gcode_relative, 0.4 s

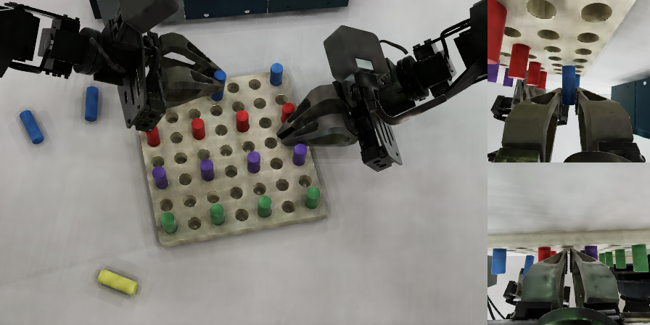R 342 -46 28, -16 82 -55, -98 -17 2, 2. L 398 42 54, 11 -82 -56, 98 20 -9, 12. Camera -1 5 702, 42 0 -91, 0 -100 0

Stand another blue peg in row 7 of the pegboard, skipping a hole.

T1 G91 G1 X0.0 Y0.0 Z0.6
T2 G91 G1 X2.5 Y-1.7 Z-7.1 A-0.6 B0.2 C0.8 S0.0
